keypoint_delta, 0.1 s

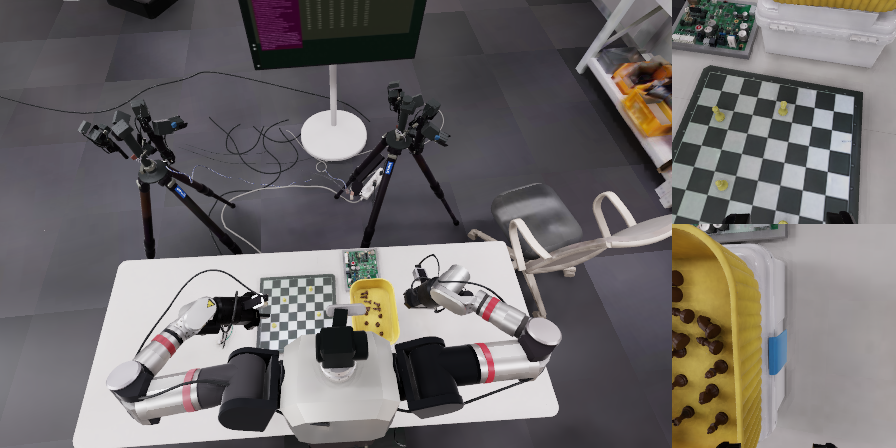R 265 1232 355, -26 96 7, 97 26 4, 30. L -256 1220 328, 69 70 20, 27 0 -96, 30. Camera 1497, -1 88 48, 100 1 0

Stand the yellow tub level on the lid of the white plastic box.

done
